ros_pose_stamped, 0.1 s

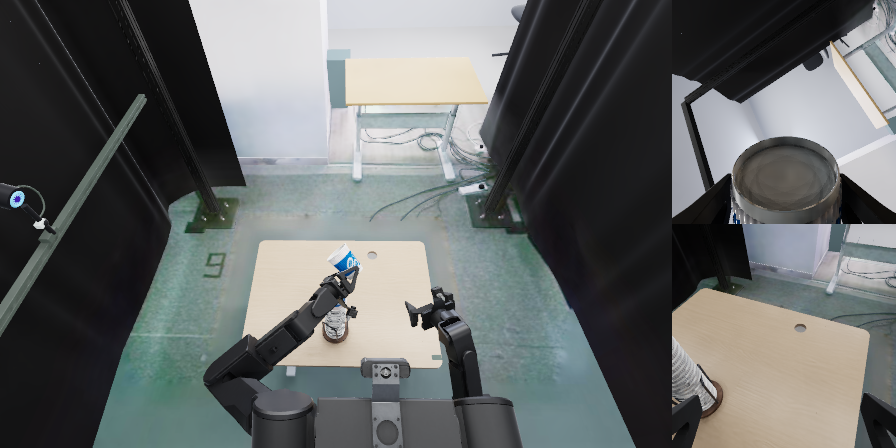R 397 -164 395, 83 37 -42, 39 -92 -2, 99. L 455 57 467, 77 -63 1, 36 43 -83, 62. Camera -110 75 1416, 62 3 -78, 1 -100 -2
right_pose: {position: {x: 0.3966, y: -0.1641, z: 0.3948}, orientation: {x: -0.827, y: -0.163, z: -0.525, w: 0.118}}
right_gripper: {position: 0.0993}
left_pose: {position: {x: 0.4552, y: 0.0573, z: 0.4673}, orientation: {x: -0.104, y: 0.697, z: -0.525, w: 0.477}}
left_gripper: {position: 0.0623}

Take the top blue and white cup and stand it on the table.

right_pose: {position: {x: 0.3969, y: -0.1515, z: 0.4160}, orientation: {x: -0.816, y: -0.202, z: -0.527, w: 0.130}}
left_pose: {position: {x: 0.4534, y: 0.0228, z: 0.4526}, orientation: {x: -0.064, y: 0.707, z: -0.504, w: 0.492}}
left_gripper: {position: 0.0603}
